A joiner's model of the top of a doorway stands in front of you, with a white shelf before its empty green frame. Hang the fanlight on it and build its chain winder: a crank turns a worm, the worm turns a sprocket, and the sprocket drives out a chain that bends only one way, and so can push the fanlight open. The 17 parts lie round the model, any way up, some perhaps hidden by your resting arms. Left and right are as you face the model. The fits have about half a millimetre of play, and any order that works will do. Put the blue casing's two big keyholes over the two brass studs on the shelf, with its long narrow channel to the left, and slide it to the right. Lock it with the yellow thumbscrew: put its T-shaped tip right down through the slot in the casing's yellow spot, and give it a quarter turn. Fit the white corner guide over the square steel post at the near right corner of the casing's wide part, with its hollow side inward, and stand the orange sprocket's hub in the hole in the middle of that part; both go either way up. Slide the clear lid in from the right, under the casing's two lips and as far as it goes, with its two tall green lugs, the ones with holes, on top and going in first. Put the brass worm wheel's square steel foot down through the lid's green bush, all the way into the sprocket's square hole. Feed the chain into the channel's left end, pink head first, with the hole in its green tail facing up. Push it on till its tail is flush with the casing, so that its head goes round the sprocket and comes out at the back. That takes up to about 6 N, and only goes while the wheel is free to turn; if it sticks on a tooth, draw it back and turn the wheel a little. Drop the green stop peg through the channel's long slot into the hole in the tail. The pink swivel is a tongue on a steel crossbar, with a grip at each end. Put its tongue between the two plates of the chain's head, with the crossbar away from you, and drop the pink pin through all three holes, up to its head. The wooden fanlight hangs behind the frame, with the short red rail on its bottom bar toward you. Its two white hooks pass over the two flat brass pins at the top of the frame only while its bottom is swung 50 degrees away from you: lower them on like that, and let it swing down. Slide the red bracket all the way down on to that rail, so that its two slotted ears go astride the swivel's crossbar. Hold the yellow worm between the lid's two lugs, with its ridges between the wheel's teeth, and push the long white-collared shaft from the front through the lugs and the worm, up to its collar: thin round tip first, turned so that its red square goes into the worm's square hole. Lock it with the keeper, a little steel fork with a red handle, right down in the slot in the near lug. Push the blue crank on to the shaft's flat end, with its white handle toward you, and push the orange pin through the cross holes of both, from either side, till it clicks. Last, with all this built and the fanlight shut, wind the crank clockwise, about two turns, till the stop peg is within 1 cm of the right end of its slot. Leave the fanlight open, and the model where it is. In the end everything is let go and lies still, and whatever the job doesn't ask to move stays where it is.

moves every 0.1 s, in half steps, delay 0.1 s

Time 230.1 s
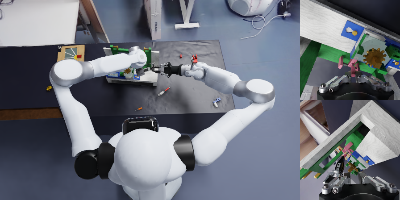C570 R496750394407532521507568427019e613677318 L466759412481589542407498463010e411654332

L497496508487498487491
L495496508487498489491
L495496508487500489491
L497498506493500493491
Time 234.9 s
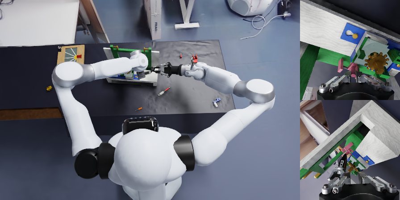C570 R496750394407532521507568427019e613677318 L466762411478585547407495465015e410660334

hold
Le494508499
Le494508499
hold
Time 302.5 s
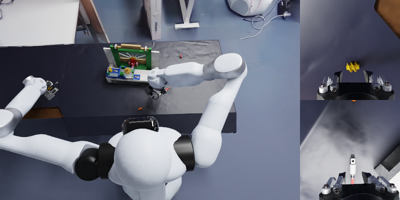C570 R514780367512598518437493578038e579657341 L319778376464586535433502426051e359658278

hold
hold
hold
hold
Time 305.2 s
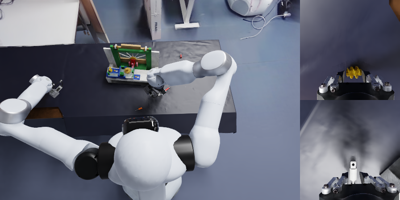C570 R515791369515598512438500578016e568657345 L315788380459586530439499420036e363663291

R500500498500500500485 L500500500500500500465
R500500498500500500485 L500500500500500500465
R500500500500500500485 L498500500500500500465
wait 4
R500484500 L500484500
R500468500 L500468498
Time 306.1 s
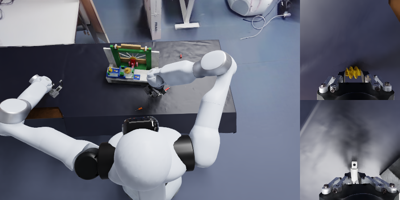C570 R516791369515598512438500578016e568656345 L315787380459586530439499420036e363662290

R498450502 L502450502
R498442502e498446482 L504444500
R498462502e493458487 L502462502
R502486504 L502486502
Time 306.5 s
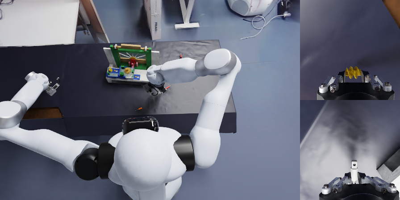C570 R515782369515598511438500579016e569650343 L315778380459586531440499420036e362659286

L500502496
hold
hold
hold
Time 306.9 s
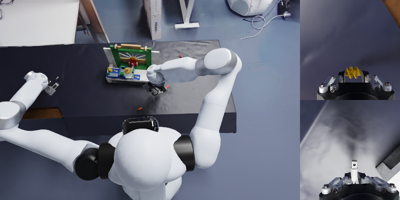C570 R516781369515598512438500578016e569648342 L315778380459586531440499420036e362658285

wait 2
L520500500494516497490
L540502500488530497490
L548500500488534495490
L552500503488536495490
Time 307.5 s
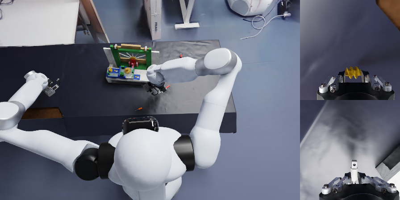C570 R516781369515598512438500578016e569648342 L320778380465588531429496430036e362657285

L556498503490536495490
L560500504490538495490
L564500502492538495490
L564500502492538495490
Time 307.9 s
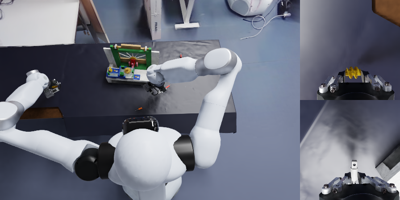C570 R516781369515598512438500578016e569648342 L332778380477592533412495452036e363654284

L568500500492538495490
L568500502494538495490e515474515
L572500503496538496490e518472520
L568500500496538498490
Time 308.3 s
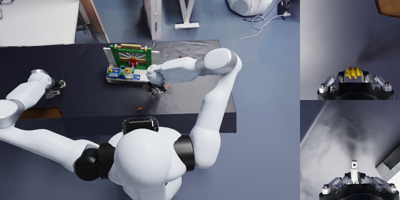C570 R516781369515598512438500578016e569648342 L348779380491594533402496483036e364650286

L570502500498538496490
L572502503499538494490
L572502501501538494490
L570500502502538496490
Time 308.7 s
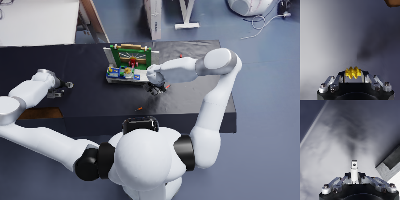C570 R516781369515598512438500578016e569648342 L361779379502594533400499507036e366648288

L570502498502538496490e516486520
L572500503502538496490e518486524
L568502500502538496490
L568502500505538494490
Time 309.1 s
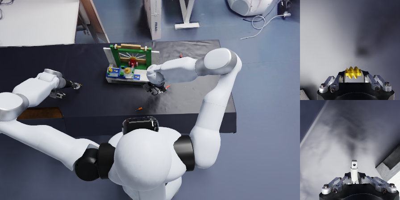C570 R516781369515598512438500578016e569648342 L375779379514593533406501535036e369646291

L566502500507538495490
L564502500509538495490
L562502500509538495490
L560502500509538495490
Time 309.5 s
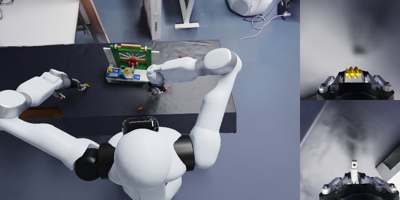C570 R516781369515598512438500578016e569648342 L389779378528591532422502562036e370646294

L556502503511538493490
L552502503511536493490
L532526503508524497490
L518550504504514498490
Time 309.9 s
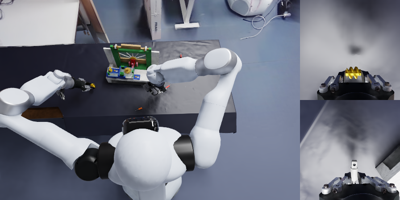C570 R516781369515598512438500578016e569648342 L399781379539587531439499579036e371649297

L506550499
L502534502
L501514506502500500519
L502504504502500500519
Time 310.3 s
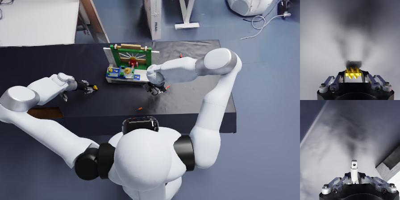C570 R516781369515598512438500578016e569648342 L399788378540587530441499581036e372653301

L502502500500500500517
L504502498500500500505
hold
hold
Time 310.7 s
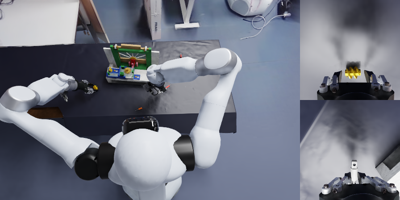C570 R516781369515598512438500578016e569648342 L399788378539587530441499581053e371653301

hold
L492484495
L487470491
L477452488
L474444481
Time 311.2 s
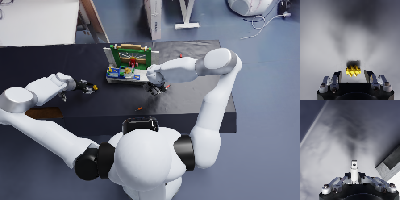C570 R516781369515598512438500578016e569648342 L398784377539587530441499581053e371651298

L483462490
L496488498
hold
hold
